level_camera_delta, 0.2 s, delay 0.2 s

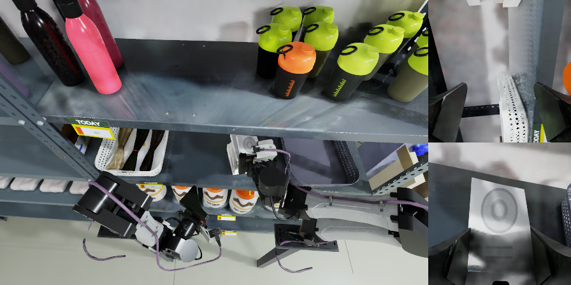R 129 646 396, -17 9 98, 98 -5 17, 67. L -65 747 280, 49 8 87, -5 100 -6, 87. Camera 820, 0 83 56, 100 0 0

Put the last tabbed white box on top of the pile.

R499488504501502505460 L500500500500500500501
